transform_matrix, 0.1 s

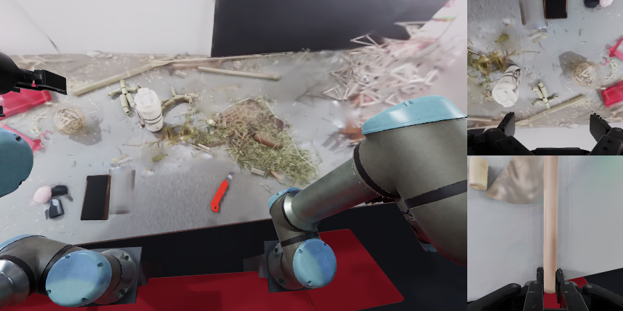R 211 -659 19, -1 1 -100, -14 -99 0, 15. L 379 354 425, 49 1 -87, 0 100 1, 88. Camera 3 0 858, 44 -13 -89, -6 -99 11
right matrix: 0.990 -0.138 -0.011 0.211 -0.138 -0.990 0.006 -0.659 -0.011 -0.005 -1.000 0.019; gripper: 0.015
left matrix: -0.872 -0.005 0.490 0.379 -0.001 1.000 0.007 0.354 -0.490 0.005 -0.872 0.425; gripper: 0.088

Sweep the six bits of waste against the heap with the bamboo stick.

right matrix: 0.995 -0.103 -0.011 0.212 -0.102 -0.995 0.005 -0.645 -0.011 -0.004 -1.000 0.020; gripper: 0.000
